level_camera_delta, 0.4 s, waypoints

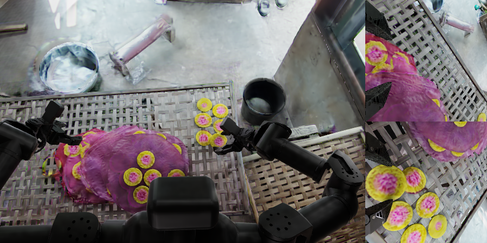R 139 1247 379, -49 84 24, 51 5 86, 72. L -474 1123 385, 25 91 34, 81 0 -58, 87. Camera 1283, -2 93 36, 100 2 0

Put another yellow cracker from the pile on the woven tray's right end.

R525535501498500498510 L500500500500500500501
